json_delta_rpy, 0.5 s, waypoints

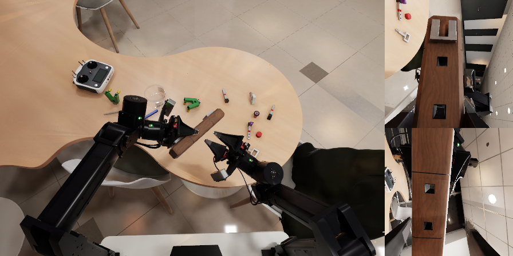R 331 -62 280, 50 80 34, -11 -33 94, 65. L 340 5 288, 1 -95 -33, -8 -33 94, 52. Camera 48 6 877, 48 -1 -88, -3 -100 -1

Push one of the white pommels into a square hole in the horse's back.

{"right": {"position": {"x": 74.9, "y": -64.9, "z": -25.4}, "rotation": {"roll": 7.9, "pitch": 27.3, "yaw": -4.4}, "grip": 0.75}, "left": {"position": {"x": -0.2, "y": -0.4, "z": 2.3}, "rotation": {"roll": -0.3, "pitch": -0.3, "yaw": -0.2}, "grip": 0.46}}
